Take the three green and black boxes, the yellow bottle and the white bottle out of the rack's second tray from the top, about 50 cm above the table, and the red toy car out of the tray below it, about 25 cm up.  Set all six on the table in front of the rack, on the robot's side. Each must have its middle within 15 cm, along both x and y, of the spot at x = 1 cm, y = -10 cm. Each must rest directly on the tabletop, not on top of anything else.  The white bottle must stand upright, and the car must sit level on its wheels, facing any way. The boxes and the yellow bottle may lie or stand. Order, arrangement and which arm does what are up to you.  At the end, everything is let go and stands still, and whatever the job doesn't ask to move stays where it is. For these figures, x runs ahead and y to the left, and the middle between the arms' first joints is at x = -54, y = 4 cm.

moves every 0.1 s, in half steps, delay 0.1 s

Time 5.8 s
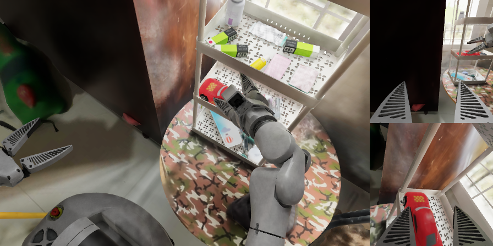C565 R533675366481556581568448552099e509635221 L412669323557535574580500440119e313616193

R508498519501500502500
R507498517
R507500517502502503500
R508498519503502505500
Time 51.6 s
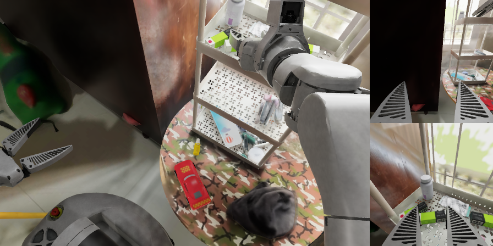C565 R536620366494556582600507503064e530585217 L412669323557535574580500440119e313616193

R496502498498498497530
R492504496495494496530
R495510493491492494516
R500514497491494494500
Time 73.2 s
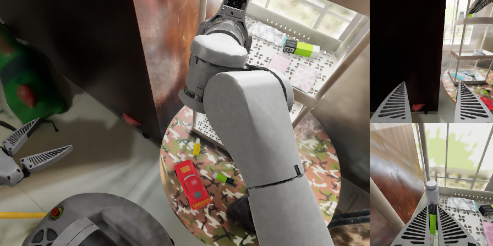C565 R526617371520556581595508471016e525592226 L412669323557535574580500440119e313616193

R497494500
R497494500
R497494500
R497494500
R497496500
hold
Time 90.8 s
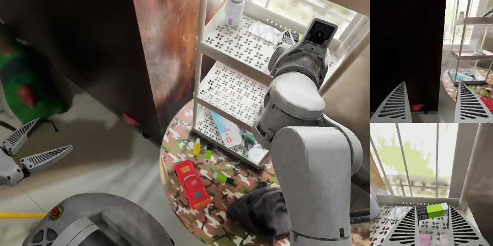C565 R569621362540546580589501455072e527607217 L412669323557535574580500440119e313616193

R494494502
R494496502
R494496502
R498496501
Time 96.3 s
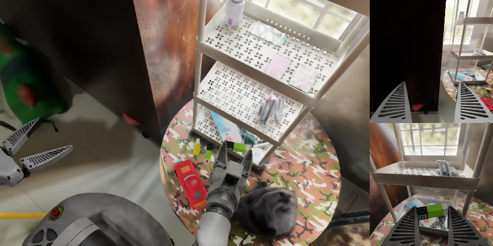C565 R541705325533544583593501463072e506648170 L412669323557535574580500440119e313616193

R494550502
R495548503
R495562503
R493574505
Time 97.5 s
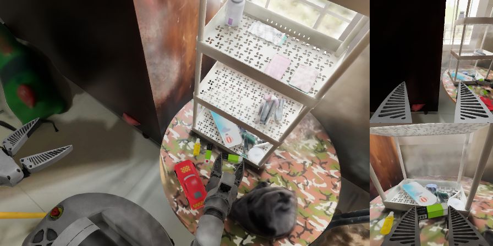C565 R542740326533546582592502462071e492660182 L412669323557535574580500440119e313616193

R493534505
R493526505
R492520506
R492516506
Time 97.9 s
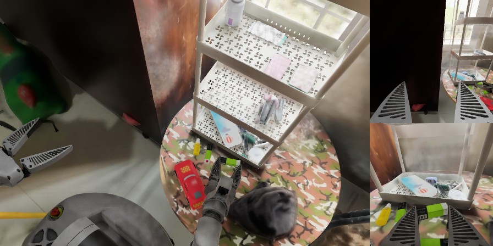C565 R542746326533546582592502462071e488661187 L412669323557535574580500440119e313616193

R493512505
R492510503
R492510503
R492510503
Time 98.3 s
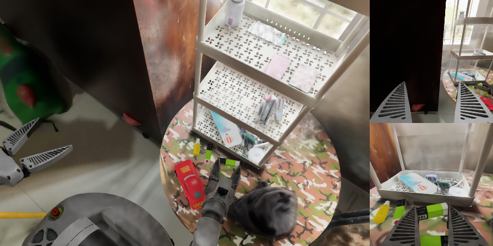C565 R541749326533546582592502461071e486662189 L412669323557535574580500440119e313616193

R493508505
R493506505
R493502505499498498522
R492500503499498498522
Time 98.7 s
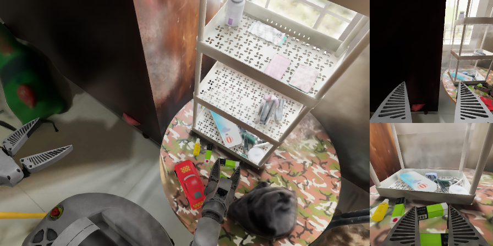C565 R541750326533546582592502461085e485662191 L412669323557535574580500440119e313616193

R494500502499498498513
R494502499
R494502499
R494502499
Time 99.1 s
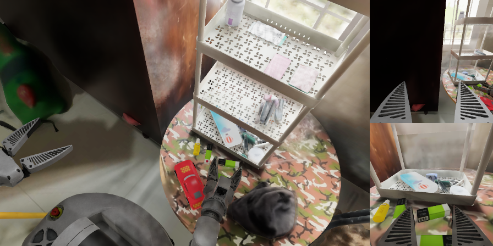C565 R541750327533546582592502462092e485662191 L412669323557535574580500440119e313616193

R497502500
hold
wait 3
R497480492
R494460485
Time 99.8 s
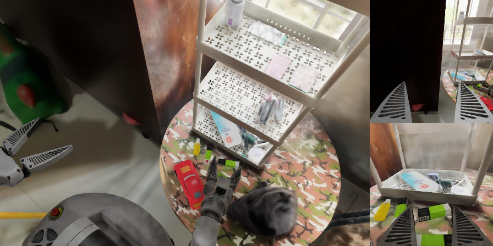C565 R540747327533546583593501463092e488661186 L412669323557535574580500440119e313616193

R493432476
R490412473501498502500
R486394480503496500500
R488390487502496499500
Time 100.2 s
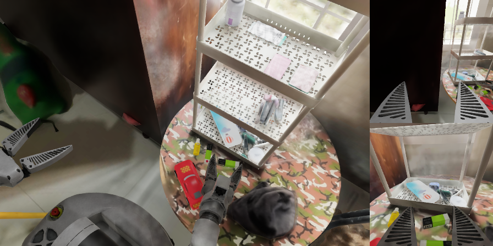C565 R537727324531544584593501464092e495657175 L412669323557535574580500440119e313616193

R487386495502494499495e529474455
R484386499502494499495e525476463
R476394500503494500494
R478390504503494500500
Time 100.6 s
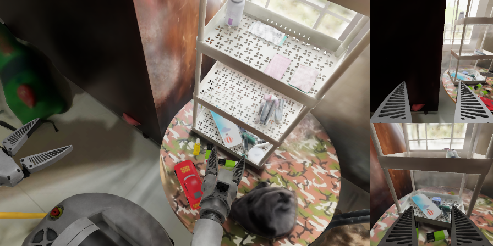C565 R534706324529542586595501468086e501652168 L412669323557535574580500440119e313616193

R486384508502494499500
R483382510503494498500
R485378513503494498495e525478504
R483380514503492498495e523482511
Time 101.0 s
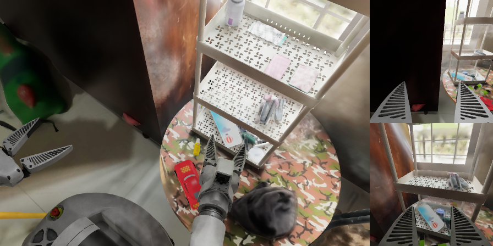C565 R532683326526541588596500472082e508646167 L412669323557535574580500440119e313616193

R480382514503492498500
R482382516504494499500
R484376519504494499500
R484376519503492498500
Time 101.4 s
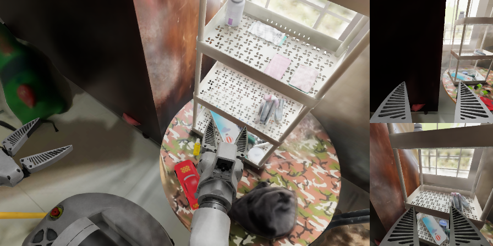C565 R528660329522539589597500476079e513642171 L412669323557535574580500440119e313616193

R485372520505492497495
R487370524505494497495e523484562
R487370529505494497495e522484578
R481372536506492498500
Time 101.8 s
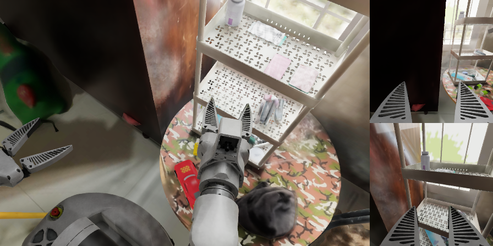C565 R525637333518537591598498481073e519636182 L412669323557535574580500440119e313616193

R491380543506492498500
R498390548506492498500
R502418555506492501500
R503438559504492502500
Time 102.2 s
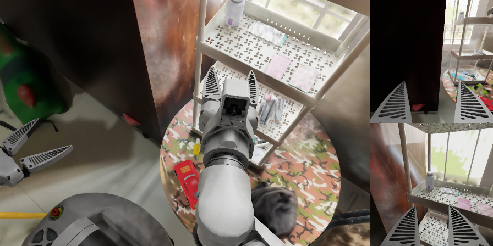C565 R525617343513535593599499487072e523629198 L412669323557535574580500440119e313616193

R511458566503494500500
R514468571504494499500
R514474571504494502500
R507478544504496502500
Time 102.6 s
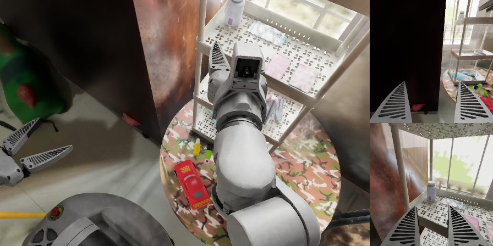C565 R528614355510534593599499490072e523625207 L412669323557535574580500440119e313616193

R505482545504496502500
R506494560504494502500
R507490561504496502500e485490548
R505486551e484490543
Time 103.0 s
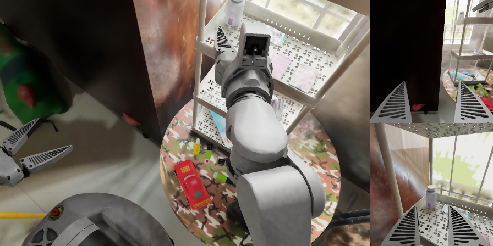C565 R531613365508533594600499492072e522623214 L412669323557535574580500440119e313616193

R496492532
R497492527501496502500
R498494528
R499492526
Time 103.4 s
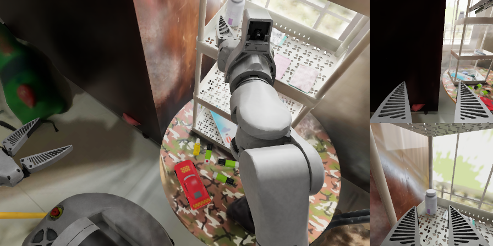C565 R531614371506533594600500494072e520621220 L412669323557535574580500440119e313616193

R496492522
R497494520
R496494515
R497494512
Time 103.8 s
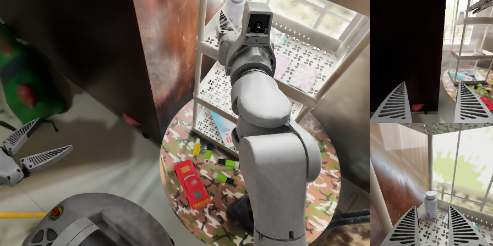C565 R531614375506533594600500494072e519620222 L412669323557535574580500440119e313616193

R497494512503498500500
R498494514
R498494514
R496492508
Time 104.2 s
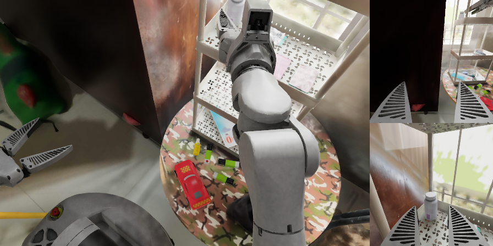C565 R531614377506533594600500494072e519620223 L412669323557535574580500440119e313616193

R495492503
R497494502
R497494502
R497492502
R497494502
R498496501
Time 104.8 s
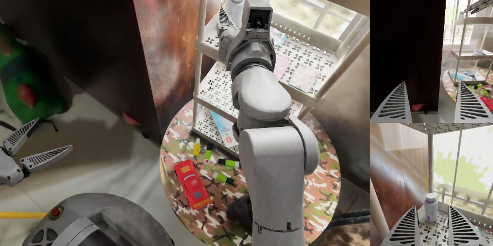C565 R531614377505532594600500495072e518620224 L412669323557535574580500440119e313616193

hold
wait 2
R499506516
R501510532500498500500
R498512541
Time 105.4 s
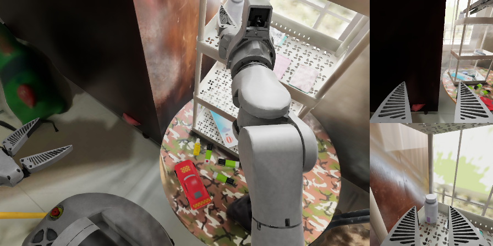C565 R531615380504532594600500495072e517619226 L412669323557535574580500440119e313616193

R500508544
R496510542
R496508540
R497508534
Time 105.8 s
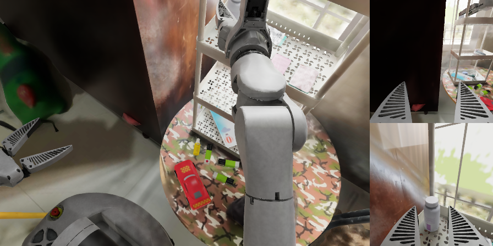C565 R531618388504532595600500495072e514617231 L412669323557535574580500440119e313616193

R498506528
R497502517500498500495
R497498507500498500495
R501498502500500500492
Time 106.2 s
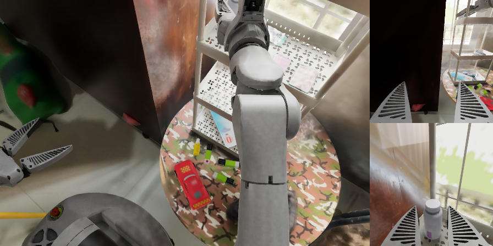C565 R531618392503532595600500496067e512616234 L412669323557535574580500440119e313616193

R500502500500500500492
R500502500500500500492
R500502500500500500492
R500502500500500500492
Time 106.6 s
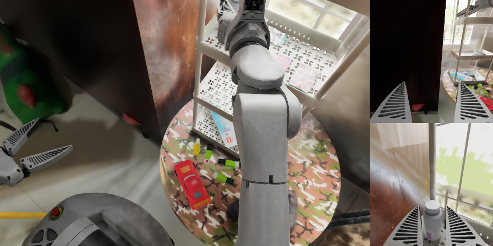C565 R531618392503532595600500496052e512615234 L412669323557535574580500440119e313616193

R500502500500500500492
R500502500500500500492
R500502500500500500492
R500502500500500500492
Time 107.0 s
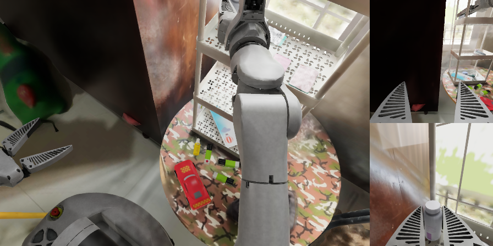C565 R531618392504532595600500496044e512615234 L412669323557535574580500440119e313616193

R499502498500500500495
R499502498500500500495
R500488500500500500506
R502474499
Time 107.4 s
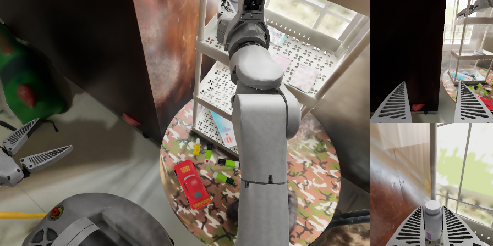C565 R531618392503532595600500496043e513615234 L412669323557535574580500440119e313616193

R501468494
R500466490
R500478493
R500488497
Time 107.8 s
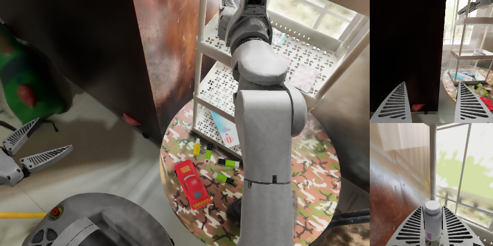C565 R531613391504532595600500496043e513614234 L412669323557535574580500440119e313616193

R499494498
R499494498
R499494498
R500496500
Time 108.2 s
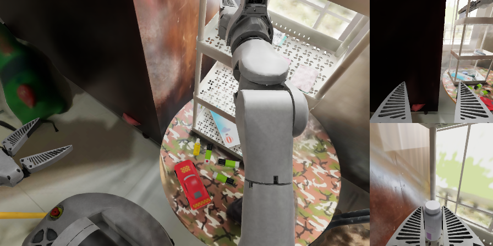C565 R531613391503532595600500496043e513613234 L412669323557535574580500440119e313616193

R500496500
hold
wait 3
R495496476504502499500
R489492454504504499500
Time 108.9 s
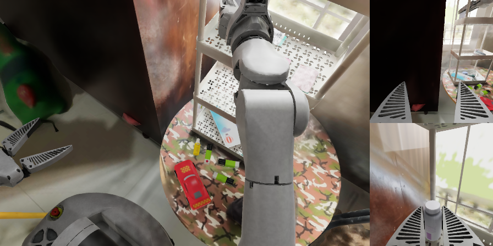C565 R530610388505529595600500495043e515616231 L412669323557535574580500440119e313616193

R486502436503504500500
R484498433503504500500
R485496432
R490504458
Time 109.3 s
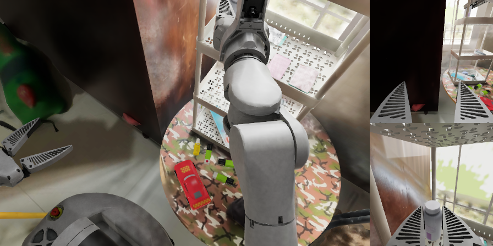C565 R527606376507527596600501493043e517621224 L412669323557535574580500440119e313616193

R492500459500504500500e499522478
R488488442e500526476
R479492434498502501500
R488504459
